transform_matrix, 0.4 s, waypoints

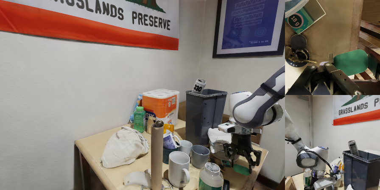R 408 -83 62, -18 7 -98, -98 -2 18, 62. Camera 278 613 511, 76 -62 -21, -63 -77 1
matrix: 0.007 -0.984 -0.180 0.408 -0.998 -0.019 0.066 -0.083 -0.068 0.179 -0.981 0.062; gripper: 0.062

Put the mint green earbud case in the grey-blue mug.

matrix: 0.033 -0.989 -0.144 0.422 -0.998 -0.042 0.055 -0.090 -0.061 0.142 -0.988 0.018; gripper: 0.022
